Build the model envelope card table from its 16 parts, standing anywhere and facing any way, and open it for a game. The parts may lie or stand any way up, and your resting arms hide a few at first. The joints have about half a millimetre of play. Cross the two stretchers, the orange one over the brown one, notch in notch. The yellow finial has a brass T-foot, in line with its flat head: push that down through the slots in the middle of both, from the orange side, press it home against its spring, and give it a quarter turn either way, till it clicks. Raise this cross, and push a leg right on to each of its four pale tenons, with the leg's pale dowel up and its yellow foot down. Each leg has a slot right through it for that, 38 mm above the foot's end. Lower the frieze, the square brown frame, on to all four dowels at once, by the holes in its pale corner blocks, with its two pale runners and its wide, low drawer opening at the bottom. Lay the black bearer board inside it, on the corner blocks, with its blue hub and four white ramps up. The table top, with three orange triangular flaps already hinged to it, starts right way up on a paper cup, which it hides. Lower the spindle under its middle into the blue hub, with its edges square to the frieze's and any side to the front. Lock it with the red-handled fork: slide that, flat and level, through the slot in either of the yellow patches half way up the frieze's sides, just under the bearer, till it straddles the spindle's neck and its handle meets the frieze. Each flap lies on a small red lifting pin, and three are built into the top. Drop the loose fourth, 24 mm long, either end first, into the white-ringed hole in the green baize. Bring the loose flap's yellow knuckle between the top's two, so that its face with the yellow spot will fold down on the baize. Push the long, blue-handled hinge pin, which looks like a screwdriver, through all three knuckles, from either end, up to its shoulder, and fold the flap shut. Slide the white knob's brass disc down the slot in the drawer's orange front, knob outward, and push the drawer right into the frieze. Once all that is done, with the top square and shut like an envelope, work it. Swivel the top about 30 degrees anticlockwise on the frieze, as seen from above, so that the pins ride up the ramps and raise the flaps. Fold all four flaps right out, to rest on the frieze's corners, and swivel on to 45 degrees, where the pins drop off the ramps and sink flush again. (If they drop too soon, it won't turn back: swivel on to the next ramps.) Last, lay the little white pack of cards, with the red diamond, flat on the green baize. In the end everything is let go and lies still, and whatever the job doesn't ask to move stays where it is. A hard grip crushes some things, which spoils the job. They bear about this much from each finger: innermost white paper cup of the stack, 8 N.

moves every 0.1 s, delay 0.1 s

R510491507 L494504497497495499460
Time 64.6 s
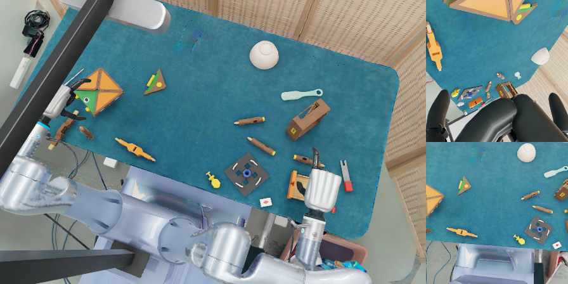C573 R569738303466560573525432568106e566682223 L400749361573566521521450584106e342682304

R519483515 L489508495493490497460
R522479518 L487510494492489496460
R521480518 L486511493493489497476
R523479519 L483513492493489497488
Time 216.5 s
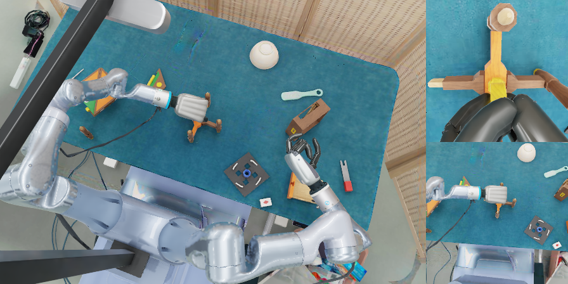C573 R569733324534533588408495538029e569692251 L488788364512599500592489462025e407700343

L500501500500500500505
hold
hold
hold
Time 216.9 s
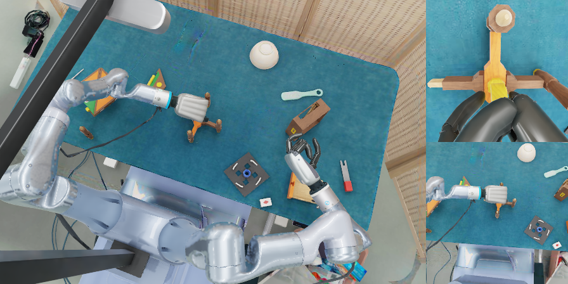C573 R569733325534533588408495538029e569690252 L488788364512599500592489462027e407698343

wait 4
R487505506496501503505 L499492500500500500509
R475511511492502507505 L498484500500500500509
R468515514490502509500 L498478503501499500506
R468516514490502509500 L495479503499496499500
R468515514490501509500 L491480501497493497500
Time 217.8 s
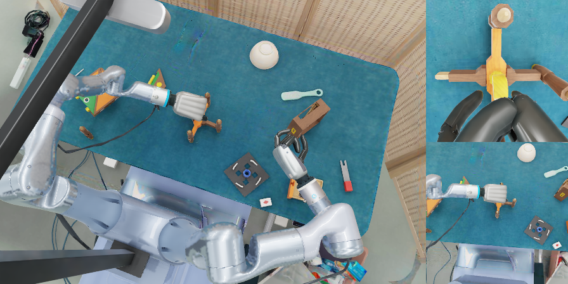C573 R558738330533547582409491541031e569685255 L487782363512599499592489464032e403693345

R468515514490500508500 L487481501497492496500
R481509509494500505500 L492488502498494498500
R480510508493500505500 L488492501497493497500
R475513511490500506500 L483492497495490496500
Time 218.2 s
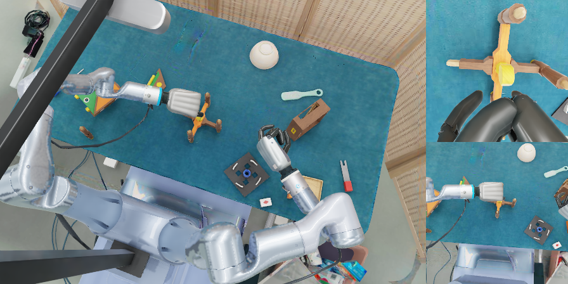C573 R549743335529558576411488543031e568682261 L483776363517599497595483472032e394689345

R468515514489499507500 L477491497494488495500
R481509509493500504500 L486493499496492497500
R479509509493499504500 L485495499496492497500
R474513512490499505500 L481493496496490496500
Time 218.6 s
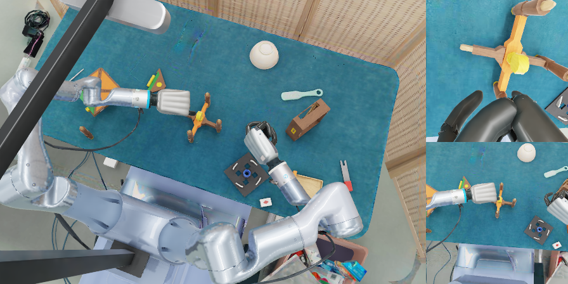C573 R540747339524569569411487544031e567680266 L476774361522597493596477485032e384689343

R468515514489498506500 L474494495494488495500
R479509508493499504500 L484496498496493497500
R478509508493499503500 L484496499497493497500
R474513511490498504500 L480494496496490495500
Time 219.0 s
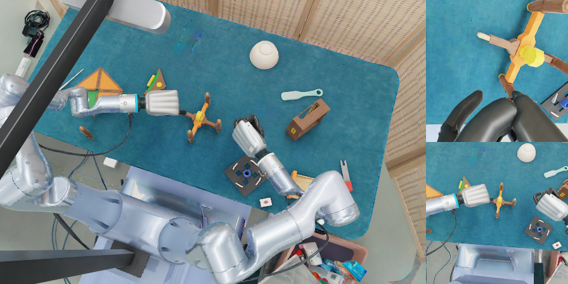C573 R531752344519578560411487545031e564678272 L468772360528596491596472498032e374690339

R467515515489497505500 L474496495494488495500
R478509509493498502500 L484497497496493497500
R477510508493498502500 L484496497497493497500
R473514511490498503500 L479495495496490495500
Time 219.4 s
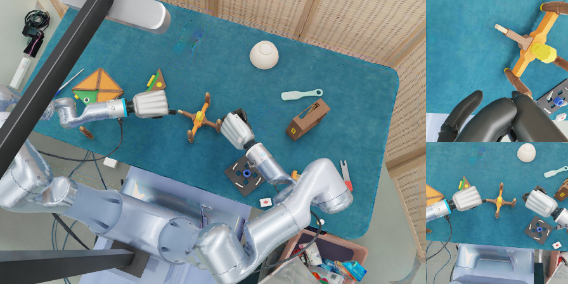C573 R522757348514586550411489544031e560676278 L460771358534593489594467511032e366691334

R467515514489497503500 L473496495494488495500
R478510509493498501500 L483497498497492497500
R479510508493498501500 L483498497497493497500
R474515510491497502500e488501515 L479497495495491495500
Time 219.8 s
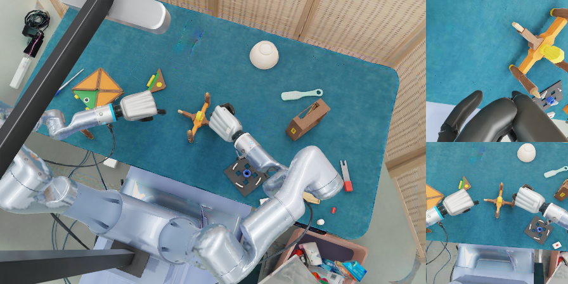C573 R512762353510592539410491543031e556675285 L452770356541591489589463525032e358692327

R467516514490496501500 L473498494495489495500
R479511509494498500500 L483498496497493497500
R479510509495498500500 L483499496496493497500
R474516510492497500500 L478497495495490496500
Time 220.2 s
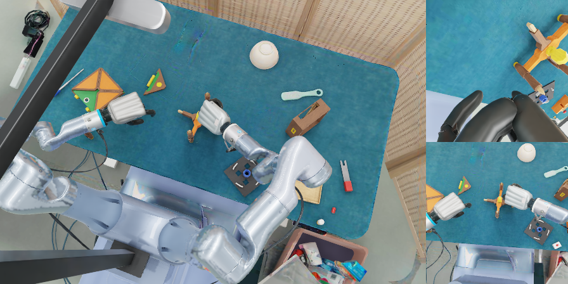C573 R503767357507596529409495541031e550676291 L444769354547587489584459537032e353693321

R467517513491496500500 L472499494495488495500
R479511508495498500500 L483499496497493497500
R482514507497498499500 L480500495496492496500
R479522509495498500500 L472498493494488494500
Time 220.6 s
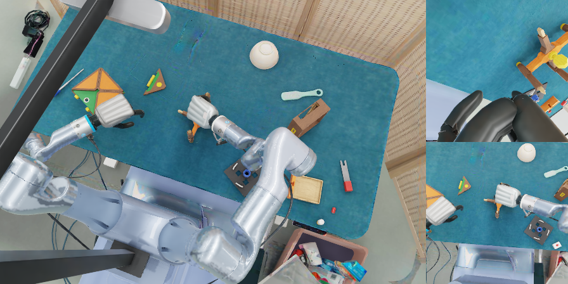C573 R494772361506598520408498538031e543678297 L435769352554584490575457550032e348693314

R480519508496498500500 L473500494495489496500
R491509504 L474499494495489496500
R497503500 L469499493494486494500
R498501499 L474501494495489496500
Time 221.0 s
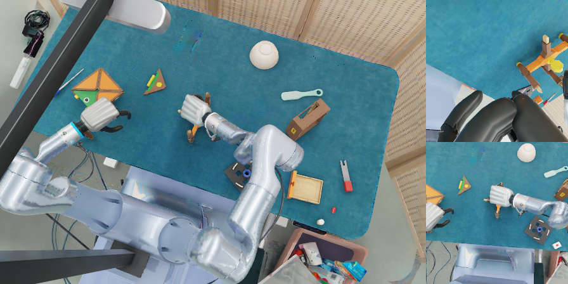C573 R489777364506598517407499537031e539681300 L423769349561579493562457566033e344693306

R498501499 L474501495495489496500
R498501498 L469500494494486494500
R498501498 L475502495496489496500
R499501499 L476502495495489495500
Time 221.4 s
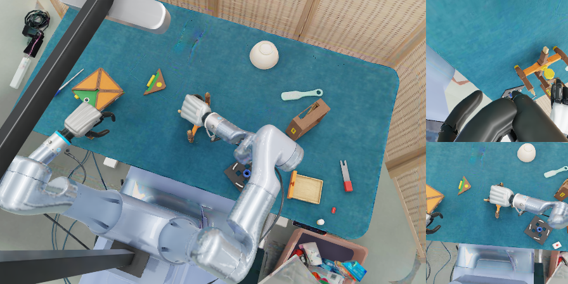C573 R489777363506598517407499537031e539681300 L413769347567574498548459578033e342693298

L470501494493486493500
L476502495495490497500
L477502496496490497500
L471502495494486494500
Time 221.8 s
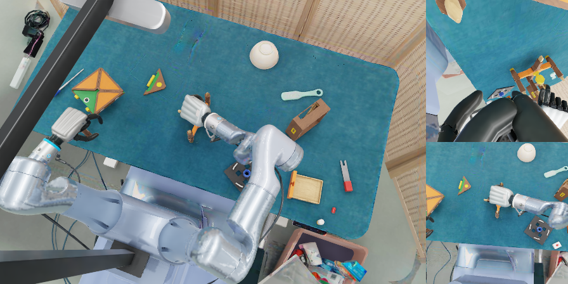C573 R489777363506598517407499537031e539681300 L404769345572569503532462587033e340693292

L464505493492482493500
L465505494492483493500
L467506494492483493500
L468507495493483493500
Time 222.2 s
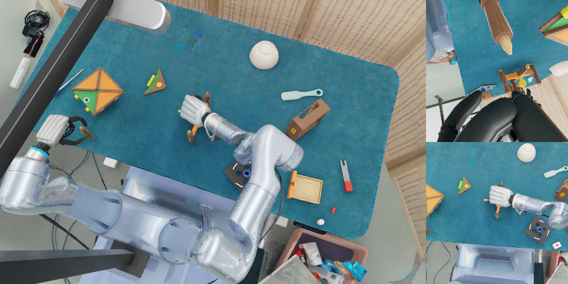C573 R489777363506598517407499537031e539681300 L390771342577562514506471595033e340692285

L472508496492483493500
L474509497492483493500
L478510499492483493500
L480512501492482493500
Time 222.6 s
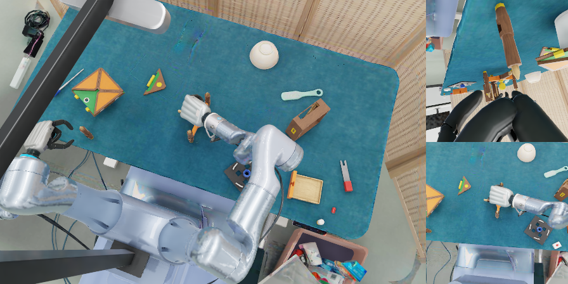C573 R489777363506598517407499537031e539681300 L379775341578556526481482596033e340692280

L487514504492482492500
L492516506492483492500
L498510504496490495500
L504507504498495497500
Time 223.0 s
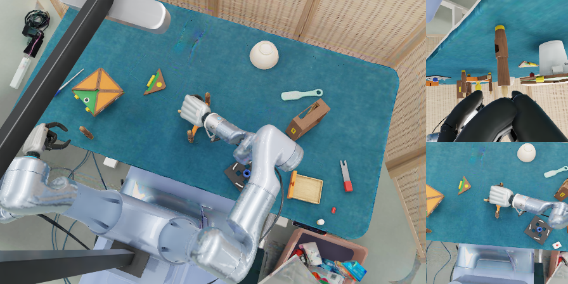C573 R489777363506598517407499537031e539681300 L376780342577552537460494591033e340695278

L506507506498496498500
L508507507498496498500
L507505506499497498500
L506504505499498498500
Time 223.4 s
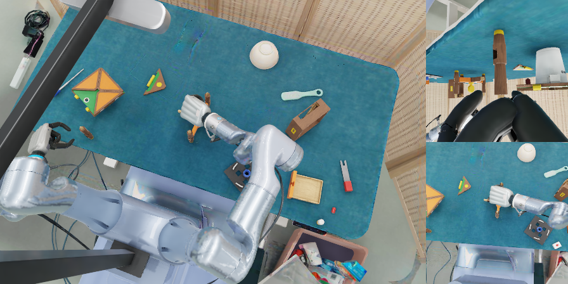C573 R489777363506598517407499537031e539681300 L378783344576552540455497589033e341698278

L505504505499498498500
L505504505499497498500
L505505504
L504503503
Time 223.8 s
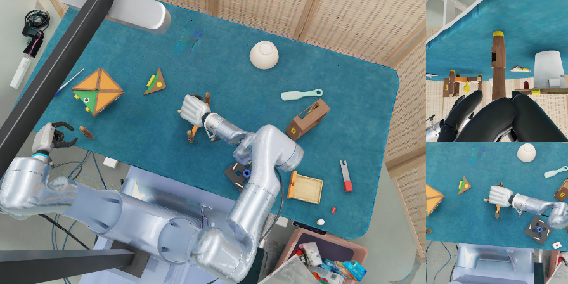C573 R489777363506598517407499537031e539681300 L380785345575551542452499588033e342700279

L502501502
hold
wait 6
R500507500 L506504504
R500513501 L510506506500501500500
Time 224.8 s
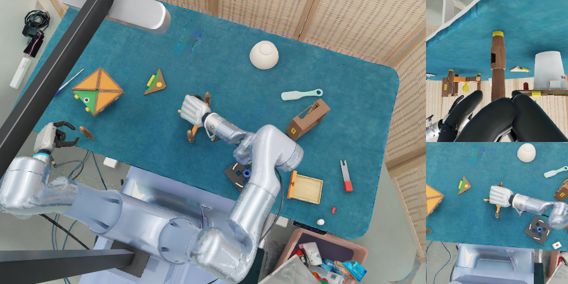C573 R488778364506598517407499537032e539682300 L381786346575551542452499588033e343702279

R501514500 L511506506
R501508500 L506504504
R501507500 L505504503500501500500
R500507501 L504504503
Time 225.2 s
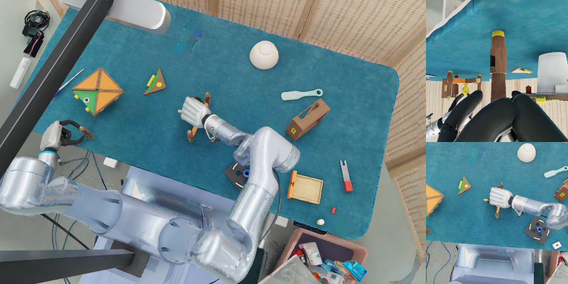C573 R489782364506598517407499537032e538686300 L384788348576551541453499588033e344705280

R501508500 L505504503500501500500
R501506500 L504503503
R501506500 L504503503500501500500
R500506501 L505503503
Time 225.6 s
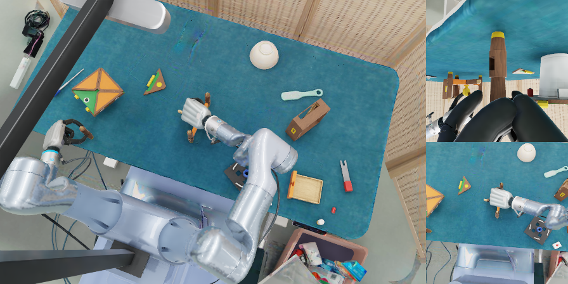C573 R489784364506598517407499537032e537688300 L386789349577550540455499589033e345706281

R500506501 L504503502
R501503500 L501502501
hold
hold
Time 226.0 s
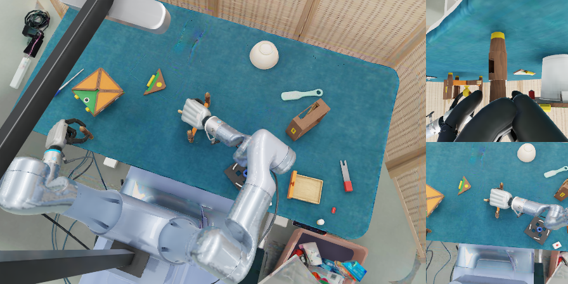C573 R489786364506598517407499537032e537690300 L387790350577551539455499589033e345707282

hold
hold
R500500500500500500466 L500500500500501500464
R500500500500500500466 L500500500500501500464
R500500500500500500489 L500499500500500500488
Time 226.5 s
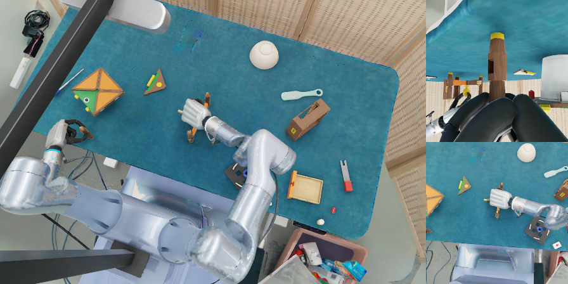C573 R489786364506598517407499537014e537690300 L387790350577551539455499589016e345707282

R500500500500500500489 L500500500500500500488
R500500500500500500489 L500500500500500500488
hold
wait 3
R500491500500496500490 L500487500
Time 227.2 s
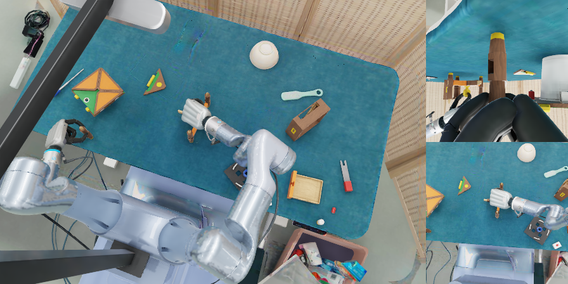C573 R489786364506598517407499537014e537688300 L387790350577551539455499589016e344706282

R500481500500491500490 L500475500
R501478503501485499490 L504469502500505500490
R501480505502482499490 L510468504500511500490
R502489505503488498490 L508480503500509501490
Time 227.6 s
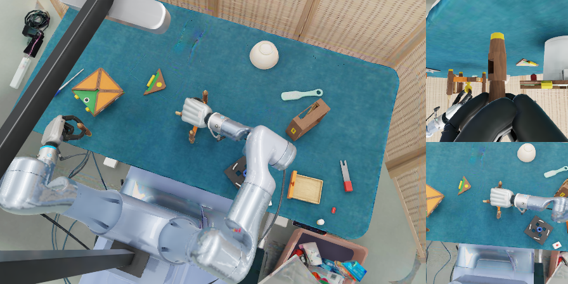C573 R488780363502599516402499520014e535685301 L390778350580550534462499592016e342699284

R501490504502488499490 L514490504500511501490
R498490500500484500490 L524492506499516500490
R499492503502488500490 L532492509500521500490
R499497503502495500490 L532495509500521501490
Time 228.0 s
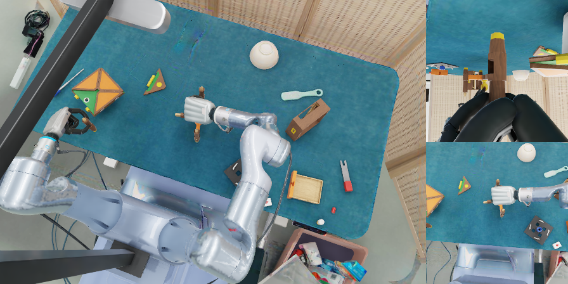C573 R489776364500598518400499503014e533685303 L398774353585550517481499598016e340691292

L533499509500521501490
L533500510501520500490
L534502510501521501490
L535503510501521501490
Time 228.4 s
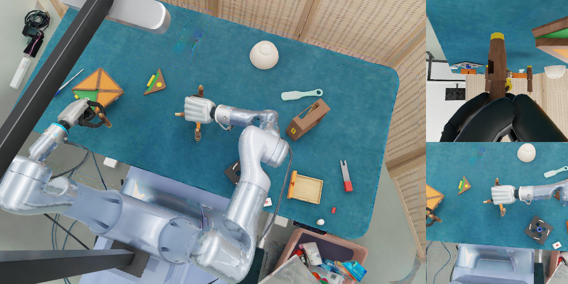C573 R489776364500598518400499502014e532686303 L411775356586550492509499600016e342688304

L522501507501513501490
L522502506500512501490
L529504507500516500490
L523502506501513500490
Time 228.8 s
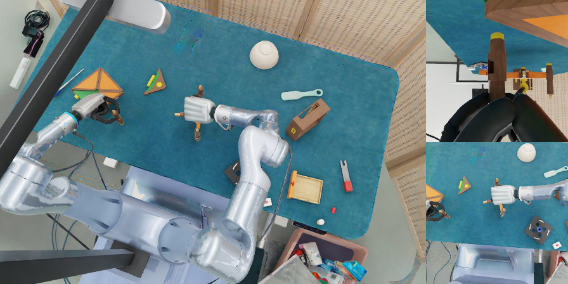C573 R489776364500598518400499502014e532687303 L422775359583550475530499596016e347687313

L524504506501512501490
L530506507500515501490
L526504505500513500490
L525505504501513501490
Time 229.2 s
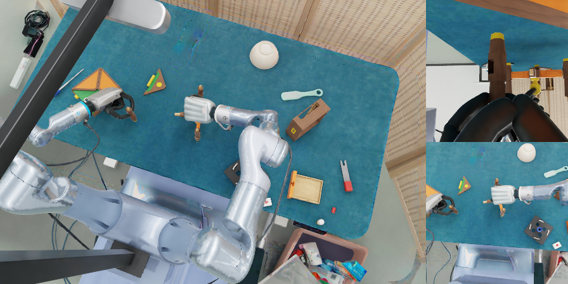C573 R489776364500598518400499502014e532687303 L433776362578550461545499589016e353688323

L530507505500515501490
L529504505501514500490
L528505503501513501490
L530506503501514501490
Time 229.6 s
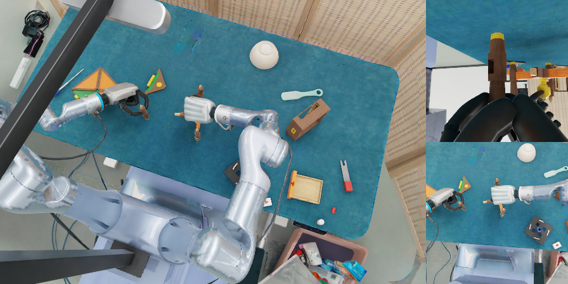C573 R489776364500598518400499502014e532687303 L443779364569550448560499580016e362690331

L532503504501514500490
L527503501501510501490
L522502500501507501490
L517502500500505500490
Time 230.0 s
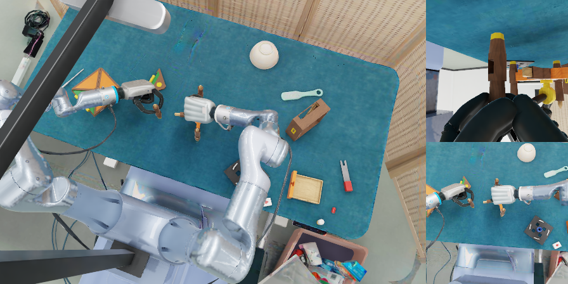C573 R489776364500598518400499502014e532687303 L454779364561550439571499570016e372691338

L513502500501504500490
L510501499
L508500499
L508500501
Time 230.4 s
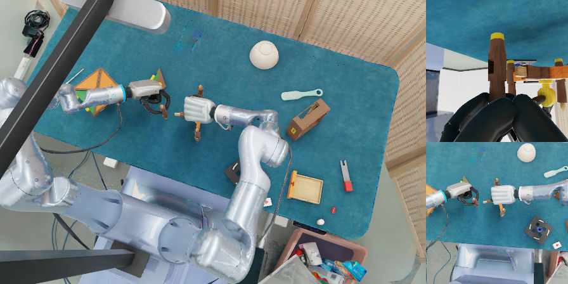C573 R489776364500598518400499502014e532687303 L458780364559551437574499568016e375692339

L509500500
L508500500
L508500500
L507499500
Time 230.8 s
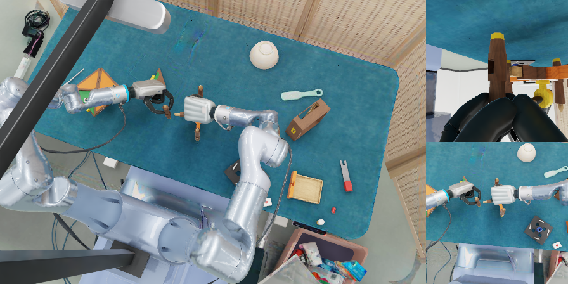C573 R489776364500598518400499502014e532687303 L461780364559551437574499568016e376692340

L504499500
hold
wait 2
L503500500500500502490
L506500499500500503490
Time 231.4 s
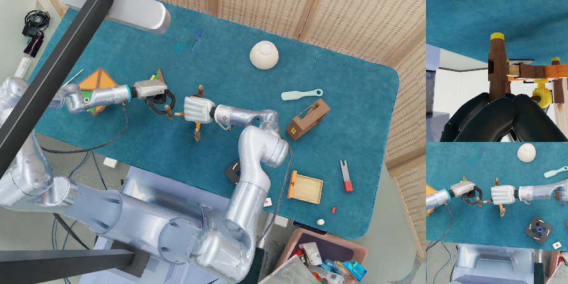C573 R489776364500598518400499502014e532687303 L462780364558551437574499568016e377692340

L508498499500500503490
L505499500
hold
hold
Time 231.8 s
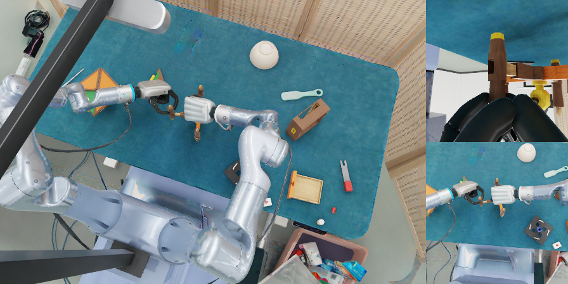C573 R489776364500598518400499502014e532687303 L464780364557553437574501568016e378691340

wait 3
L500499500500499500490
L501499500
L502500500
L504500500
